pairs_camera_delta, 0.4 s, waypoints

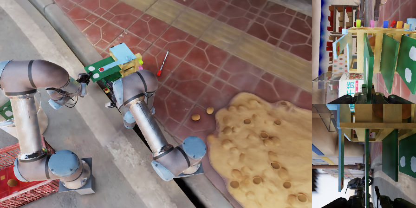R -316 -136 1452, -56 -72 41, -6 53 85, 22. L -441 -201 1484, 58 -67 47, -6 54 84, 7. Camera 1546, 6 -52 -85

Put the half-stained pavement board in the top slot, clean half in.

R: position x=+0 y=+0 z=+0 rotation rx=+0.0 ry=-0.1 rz=+0.0 grip=-1 | L: position x=+22 y=-12 z=+9 grip=-7
